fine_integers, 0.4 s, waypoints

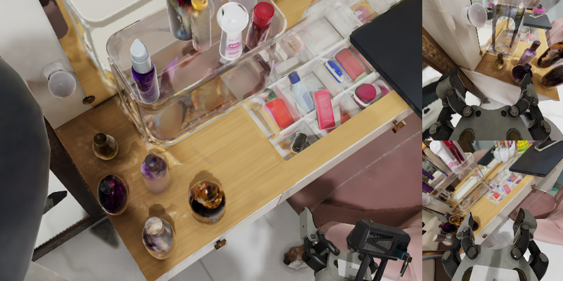R 384 -229 181, 85 43 -31, 31 -87 -37, 91. L 257 232 127, 96 -15 -24, -15 -99 3, 121. Camera 147 -145 953, 32 16 -93, 45 -89 0
38388,-22923,18114,-22021,-801,-14526,9120,25750,23219,12683,23778,-1436,18656,12060

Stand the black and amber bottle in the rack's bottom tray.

33339,-23827,14954,-18207,895,-12610,9127,25750,23219,12683,23778,-1436,18656,12060
